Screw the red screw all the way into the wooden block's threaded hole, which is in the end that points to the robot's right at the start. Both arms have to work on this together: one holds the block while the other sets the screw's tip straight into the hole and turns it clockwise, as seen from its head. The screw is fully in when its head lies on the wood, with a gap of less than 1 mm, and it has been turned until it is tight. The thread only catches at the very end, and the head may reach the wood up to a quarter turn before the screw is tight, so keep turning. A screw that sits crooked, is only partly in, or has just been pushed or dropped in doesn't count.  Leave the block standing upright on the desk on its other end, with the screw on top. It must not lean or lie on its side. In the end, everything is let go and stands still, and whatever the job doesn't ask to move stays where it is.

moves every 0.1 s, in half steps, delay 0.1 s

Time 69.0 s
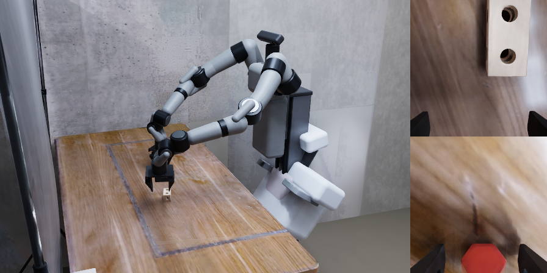C520 R450711714501600500591499458050e492614759 L457697632499596526600499507060e541621642

hold
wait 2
R500476500 L510506527
R500452500 L524512554
R499454498 L524510544
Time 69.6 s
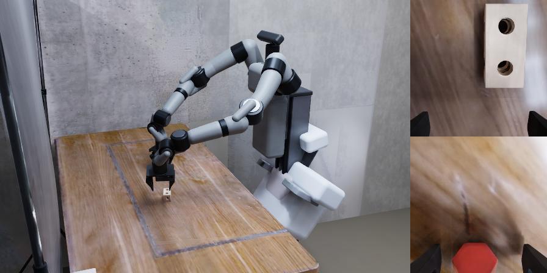C520 R453709712503600499591497458051e492613760 L458698639499596526600499505060e543620641

R484470508502546503500 L520522523500498500500
R493490507501590502500e495492522 L517540522
R499500513502564499500e498492516 L515538526
R498504516504564499500 L512544521
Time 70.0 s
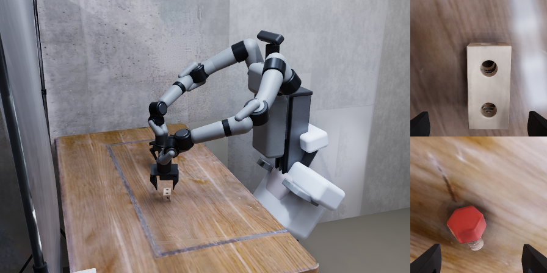C520 R452705711501600499570498429051e492610764 L461703643499597526600500505060e546621639

R491496508501572502500 L500540512
R491496511503566501500 L499540513
R487492513502536503500 L503530508
R493492504499554503500 L502514503
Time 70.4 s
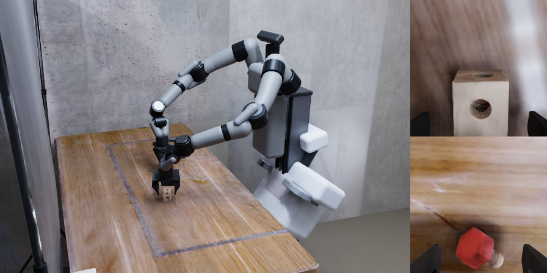C520 R452707713501600500535499406051e492609769 L462710645499596527600499506060e546624640

R495494503500590500500
R493494512502608499500
R491492515503608501500
R497492509503606501500
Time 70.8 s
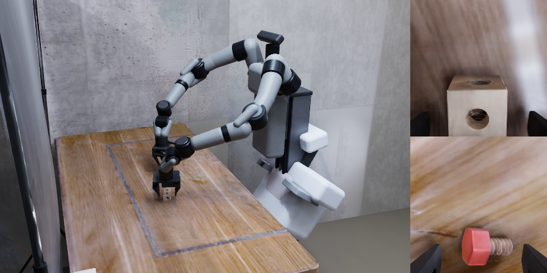C520 R451706712500600499464499407051e492608775 L461710645499596527600499506060e545625640

R499494506500604500500
R501496504500604500500
R499498503500606500500
R501500497500606500500
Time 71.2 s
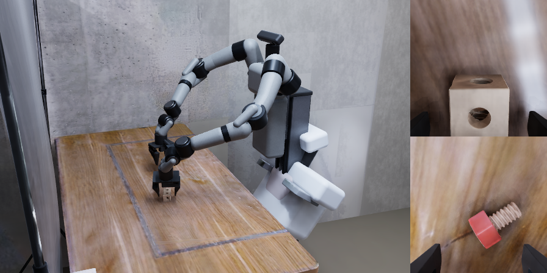C520 R449705716499600502408499460051e493611776 L461710645499596527600499506060e545625641

R511504488497604499500
R513504487497602499500e502598477
R513510494498604497500
R518520495484558498500
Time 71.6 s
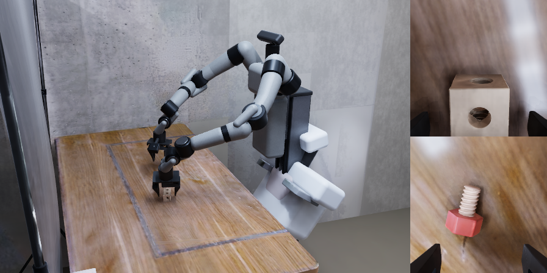C520 R447702715496600501407496537051e493625775 L461710645499596527600499506060e545625641

R528530496472512504500
R517524503469498511500
R493516522471504514500e535538578
R499514513468502514500e534528573
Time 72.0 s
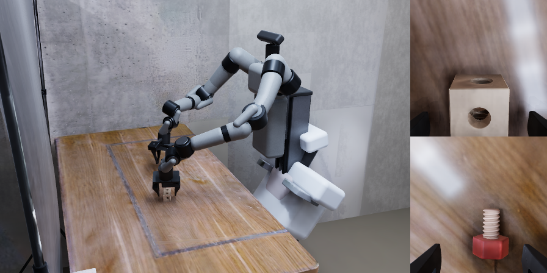C520 R450706712490597478409500541051e500642783 L461710645499596527600499506060e545625641

R499510510468502516500
R500512512469502515500
R505516511470502513500
R502514511468502514500
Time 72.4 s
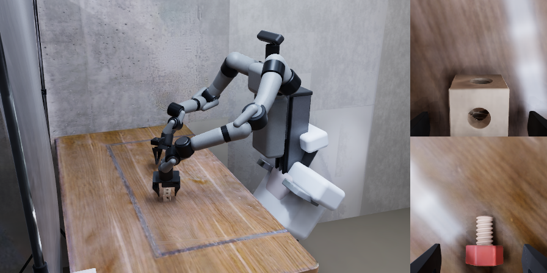C520 R450706711480587456409500541051e508648796 L461710645499596527600499506060e545625641

R502512511469502515500
R502514511471502514500
R503512508468500514500
R501510509468500514500
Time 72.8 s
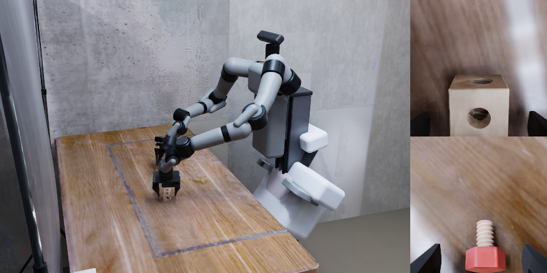C520 R450708711470571436409500542051e517652805 L461710645499596527600499506060e545625641

R504510509471500514500
R506512508471500514500
R503512508468500514500
R501512509468500514500
